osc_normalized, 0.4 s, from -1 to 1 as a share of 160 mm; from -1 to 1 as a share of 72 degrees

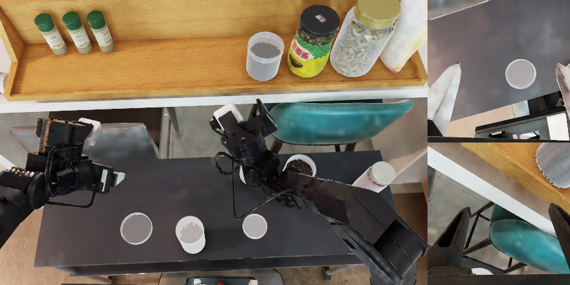R 429 -40 78, 93 12 -35, 30 -80 52, 81. L 286 266 78, 46 -13 -88, -24 -97 1, 89. Camera 6 15 776, 45 1 -89, 2 -100 -1

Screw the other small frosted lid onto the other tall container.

[-0.257, 0.196, -0.381, -0.344, 0.109, 0.282, -0.59, 0.155, -0.413, -0.267, -0.171, -0.057, -0.215, -0.74]
